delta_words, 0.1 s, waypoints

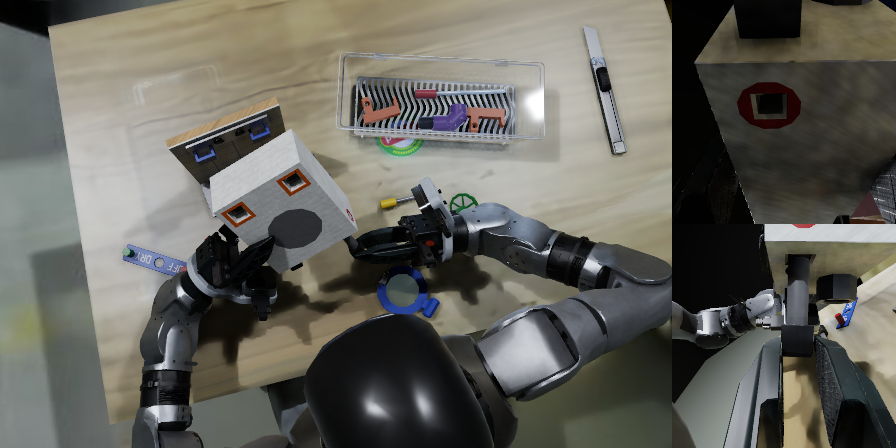R 33 812 105, -98 -12 -16, -20 57 80, 15. L -82 765 130, 69 -49 53, -20 57 79, 60. Camera 931, 0 99 17, 100 0 0

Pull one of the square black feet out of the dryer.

R right 3 down 4 near 1 tipaway 0 close 15 L right 1 tipaway 0 close 41
